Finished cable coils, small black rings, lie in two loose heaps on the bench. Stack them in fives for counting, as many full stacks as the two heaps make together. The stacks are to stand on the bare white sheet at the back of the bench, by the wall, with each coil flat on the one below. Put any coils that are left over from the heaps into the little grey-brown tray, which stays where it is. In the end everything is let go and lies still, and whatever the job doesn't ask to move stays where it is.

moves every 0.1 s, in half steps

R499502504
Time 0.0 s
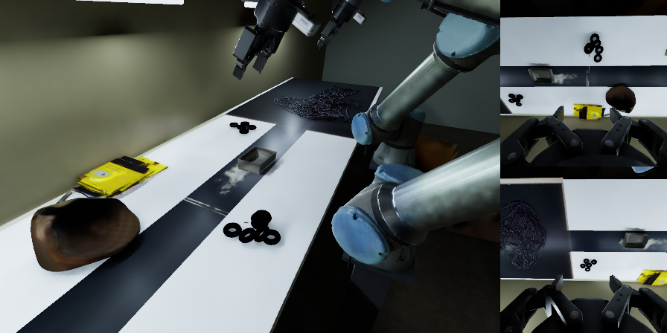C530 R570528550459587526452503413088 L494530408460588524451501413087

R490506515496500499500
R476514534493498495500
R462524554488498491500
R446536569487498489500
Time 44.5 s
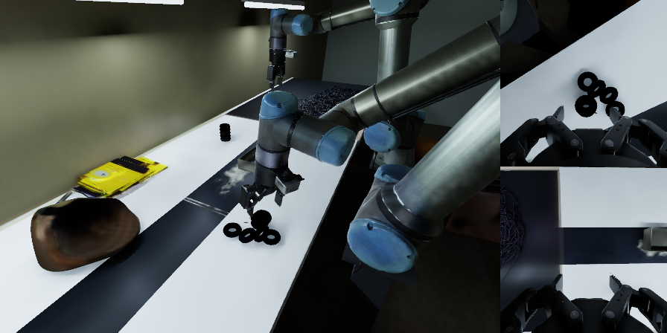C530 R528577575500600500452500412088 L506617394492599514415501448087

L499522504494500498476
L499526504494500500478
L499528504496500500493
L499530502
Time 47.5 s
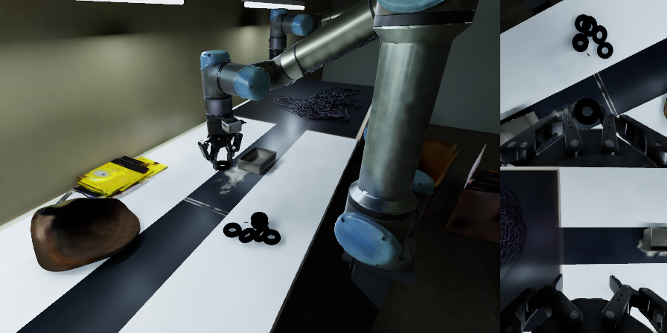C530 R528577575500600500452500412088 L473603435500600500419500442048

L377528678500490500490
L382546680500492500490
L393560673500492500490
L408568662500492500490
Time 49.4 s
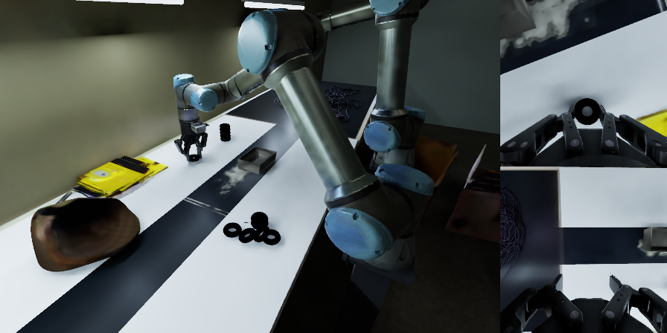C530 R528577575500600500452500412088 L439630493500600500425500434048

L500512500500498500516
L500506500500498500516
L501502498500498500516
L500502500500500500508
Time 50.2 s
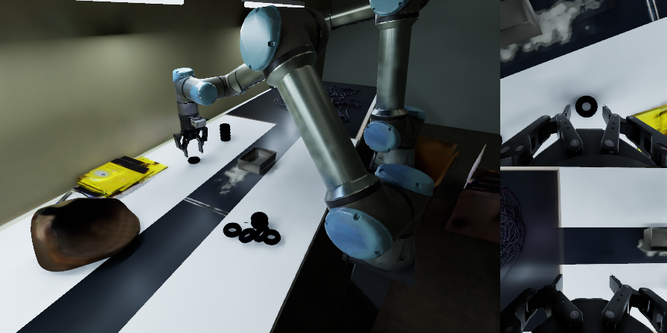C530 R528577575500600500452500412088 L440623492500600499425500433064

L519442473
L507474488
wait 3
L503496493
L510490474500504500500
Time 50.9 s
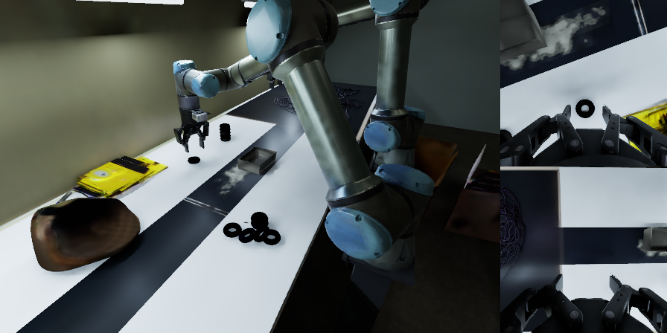C530 R528577575500600500452500412088 L442617489500600499425500434064

L523480447500506500500
L535470419502510501500
L551464395502512501500
L565464375502514501500
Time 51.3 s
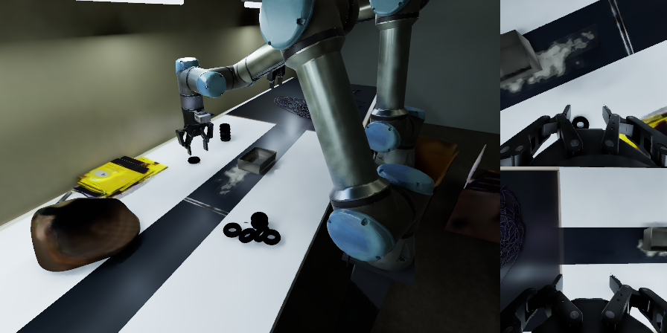C530 R528577575500600500452500412088 L449613474500600500421500439064

L580468357500516500500
L592476342500516500500
L604484334500518500500
L612494331502518501500
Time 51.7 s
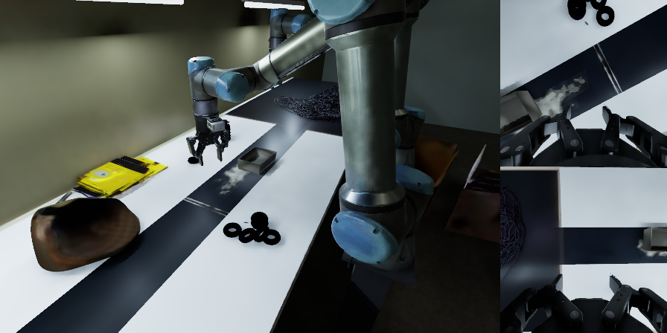C530 R528577575500600500452500412088 L466609445500600499415500447064

L620506332502518501500
L622518337502518501500
L619526351500516500500
L613534366500516500500
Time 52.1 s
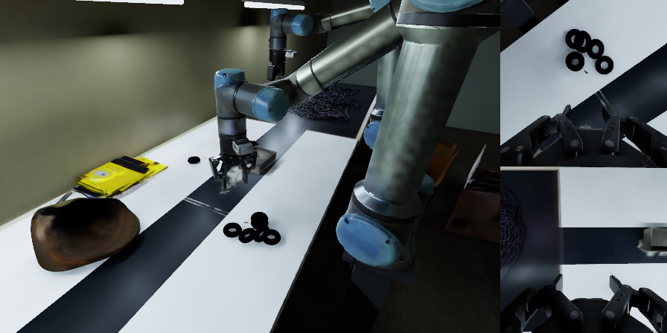C530 R528577575500600500452500412088 L488613416500600500410500457064

L602536385500512500500
L586534404502512501500
L563528430500508500500
L540518457
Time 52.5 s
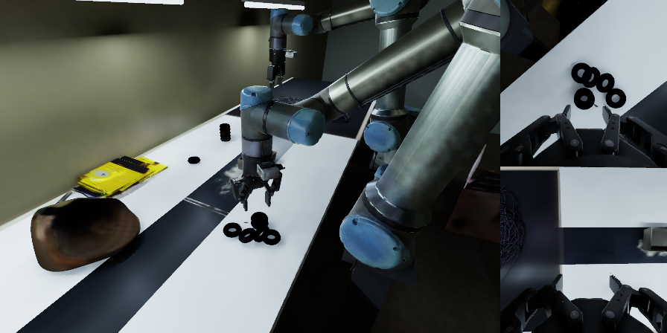C530 R528577575500600500452500412088 L502619400501600500407500463064

L517508483
L504502495
hold
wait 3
L501512498
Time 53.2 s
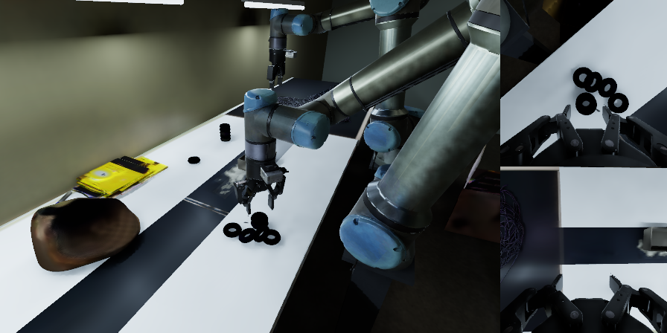C530 R528577575500600500452500412088 L504619398500600500407500463064

L501524498
L501534498
L501534498
L501532498
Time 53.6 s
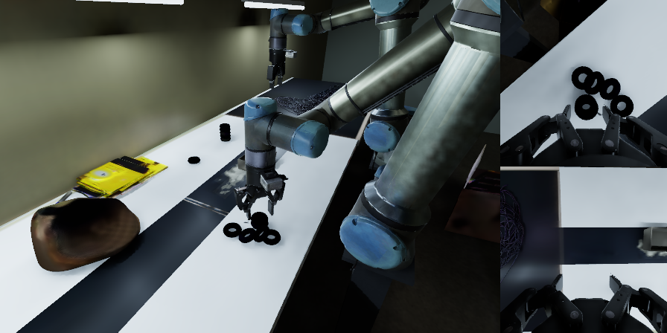C530 R528577575500600500452500412088 L504625398500600500407500463064

L501526498
L500518500
L500510500500500500495
L500504500500500500495
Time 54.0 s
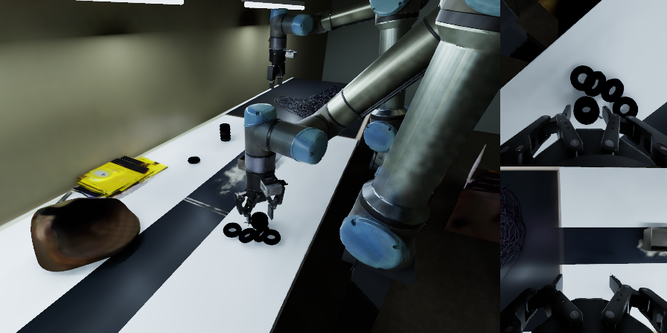C530 R528577575500600500452500412088 L504628398500600500407500463061

L500500500500500500466
L500500500500500500471
L500498500500500500472
L500498500500500500480
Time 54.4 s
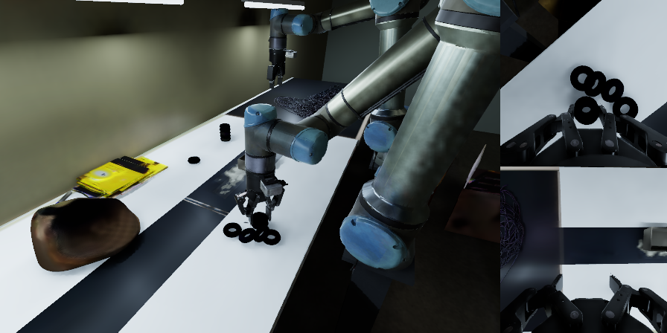C530 R528577575500600500452500412088 L504628398500600500407500463050

L500472500500500500480
L500446500502500501480
L489422517
L480418531
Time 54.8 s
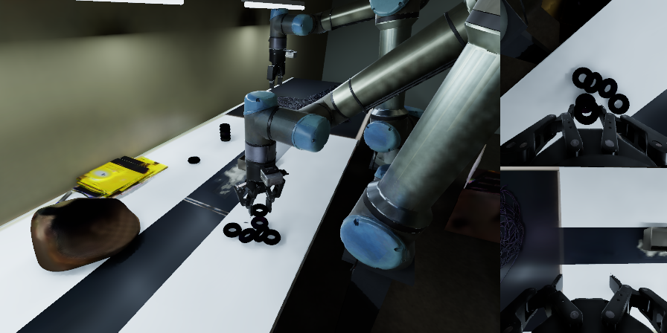C530 R528577575500600500452500412088 L503619399500600500407500463050

L480446529
L491476512
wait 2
L495498507
L480490524500496500490
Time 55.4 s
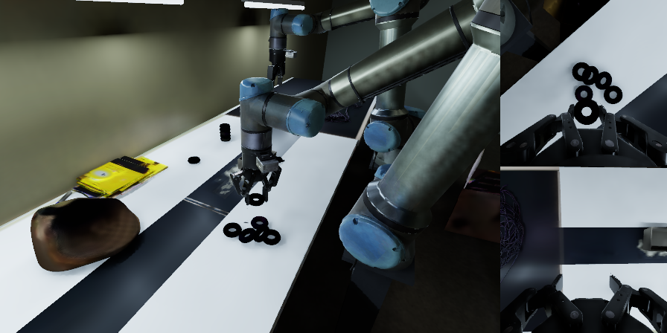C530 R528577575500600500452500412088 L501613402500600500407500463050

L455480551500492500490
L431472579498486499490
L410470601498482499490
L395472623500480500490
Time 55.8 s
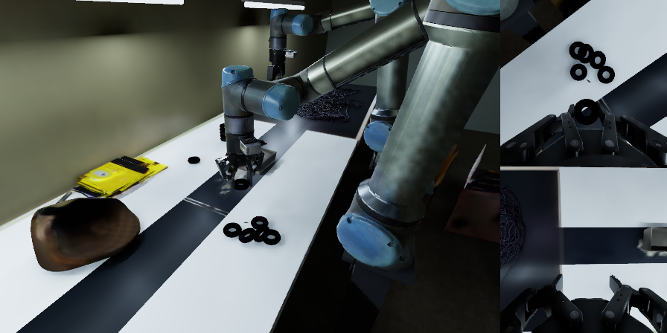C530 R528577575500600500452500412088 L488609417500600500411500455050

L384478642500478500490
L380488658500476500490
L379500666500472500490
L382514669500472500490
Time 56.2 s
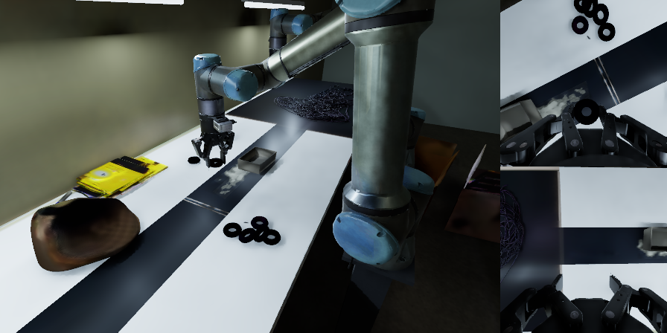C530 R528577575500600500452500412088 L466607445500600500419500441050

L388526671500472500490
L398540667498474499490
L411550655498476499490
L423556640498478499490
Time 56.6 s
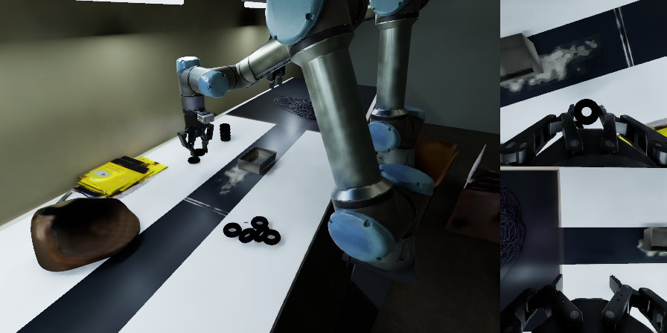C530 R528577575500600500452500412088 L448614475500600500430500429050

L437554620500480500490
L452550599500482500490
L468540573500488500490
L483526545500492500490
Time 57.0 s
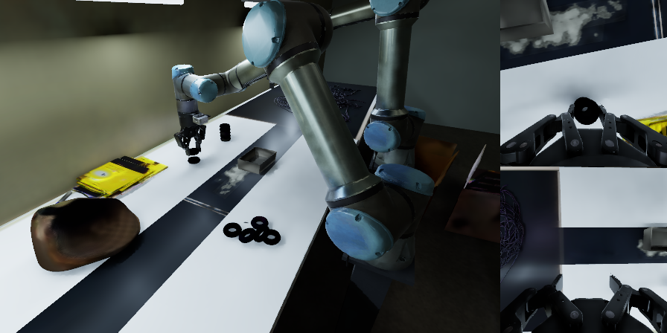C530 R528577575500600500452500412088 L439622492500600500437500422050

L493512519
L499504504
hold
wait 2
L501514503
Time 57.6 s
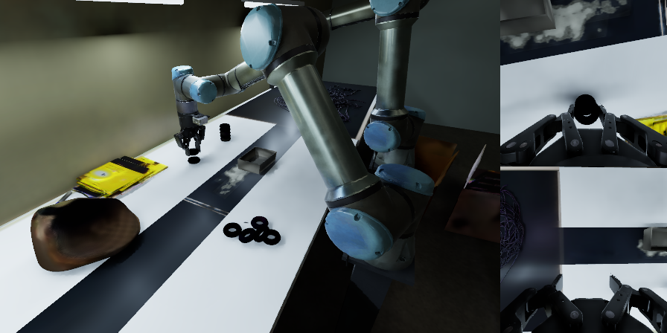C530 R528577575500600500452500412088 L439623493500600500438500422050

L502526501
L502528501
L503520499
L500512500500500500514
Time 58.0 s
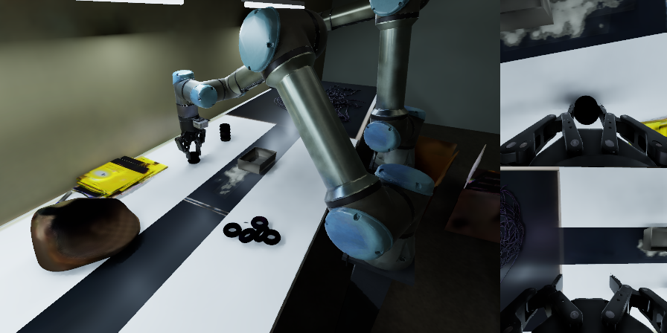C530 R528577575500600500452500412088 L439627493500600500438500422050

L500508500500500500514
L500504500500500500514
L500502500500500500507
L500474500
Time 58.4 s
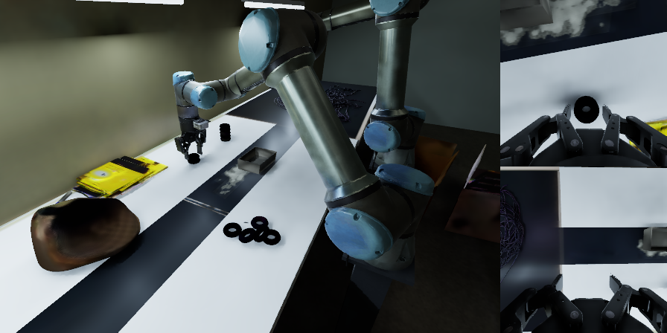C530 R528577575500600500452500412088 L439627493500600500438500422064

L500448500
L508420484
L514414469
L513442471
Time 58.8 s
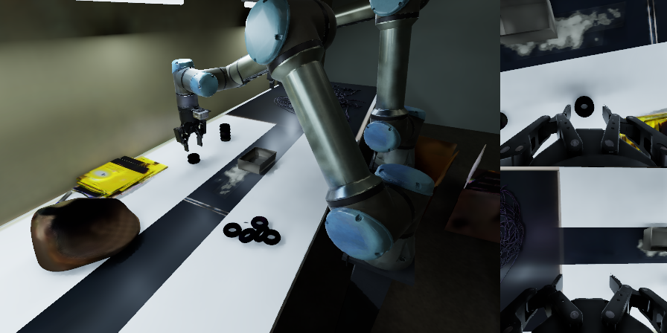C530 R528577575500600500452500412088 L441615490500600500438500422064

L505474487
hold
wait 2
L500498489
L502496462
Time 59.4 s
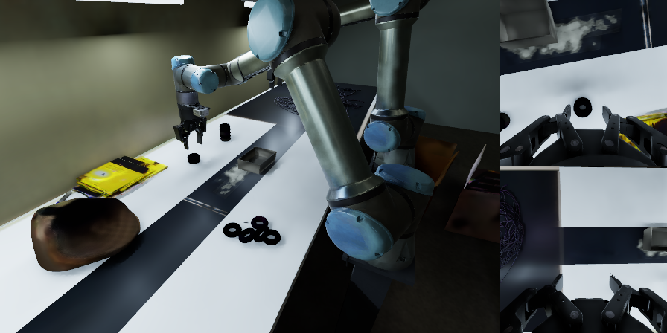C530 R528577575500600500452500412088 L441614488500600500438500422064

L506492423500496500500
L512490385500494500500
L522492352500492500500
L535494325500492500500
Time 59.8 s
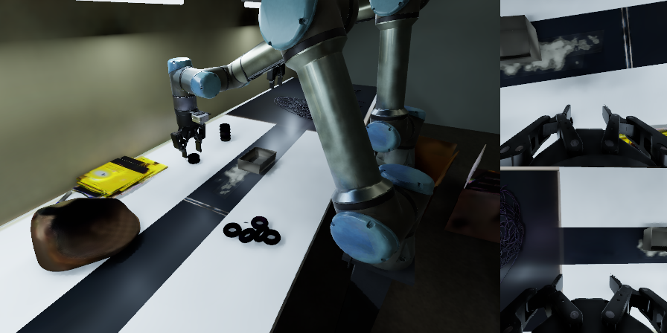C530 R528577575500600500452500412088 L444613466501600500441500419064

L550498307500490500500
L568502295500490500500
L585510295501490503500
L598518300501490503500
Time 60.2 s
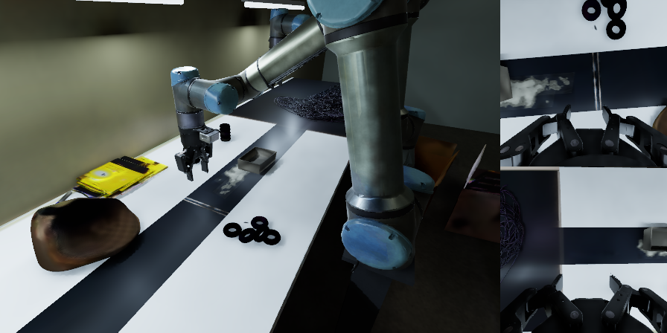C530 R528577575500600500452500412088 L457614430500600500446500416064

L608524312500490500500
L610528330500490500500
L607528354500492500500
L594528382502494501500
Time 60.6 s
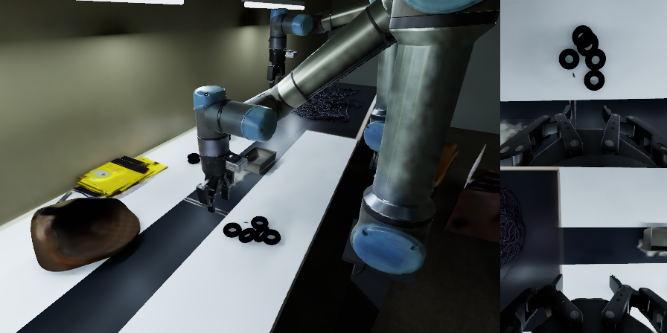C530 R528577575500600500452500412088 L477619400500600500451500413064

L574522413
L546514447500496500500
L519504477
L504500495
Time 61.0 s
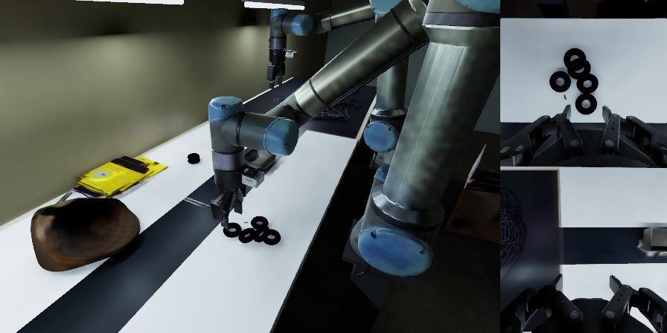C530 R528577575500600500452500412088 L485622391500600500453500412064

hold
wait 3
L500512500
L500524500
L500534500
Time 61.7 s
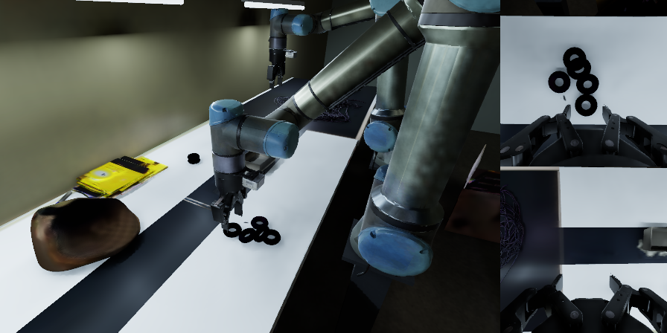C530 R528577575500600500452500412088 L485624391500600500453500412064

L500534500
L500534500
L500534500
L500524500
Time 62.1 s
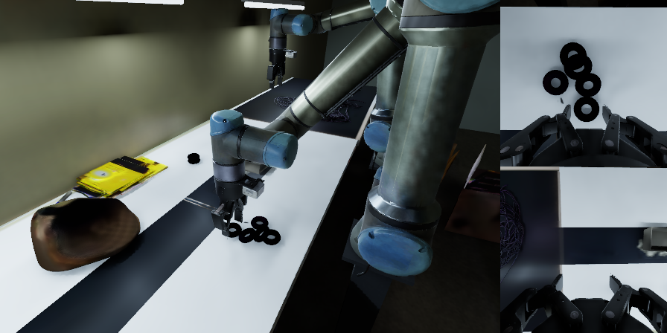C530 R528577575500600500452500412088 L485630391500600500453500412064

L500518500
L500514500
L500512500500500500495
L500506500500500500495
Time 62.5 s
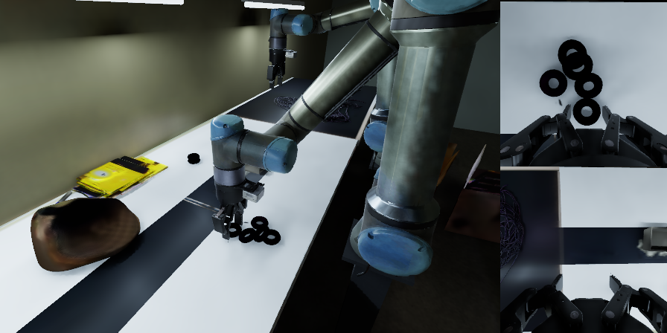C530 R528577575500600500452500412088 L485632391500600500453500412061

L500500500500500500466
L500500500500500500471
L500498500500500500472
L500496500500500500481
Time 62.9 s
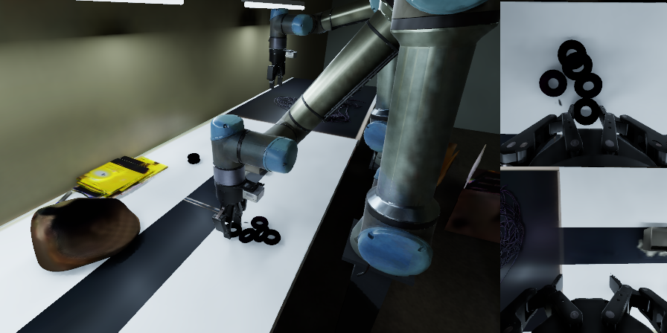C530 R528577575500600500452500412088 L485632390500600500453500412049

L500466500500500500481
L500436500500500500481
L489414517
L483416534
